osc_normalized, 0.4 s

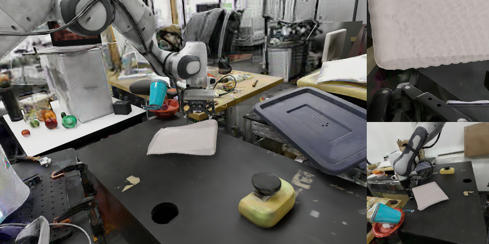R 703 152 19, -3 0 -100, -78 63 3, 87. Camera 224 -651 477, 41 81 -43, 87 -49 -9

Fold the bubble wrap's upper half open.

[-0.089, -0.161, -0.018, -0.002, -0.003, -0.080, -0.99]
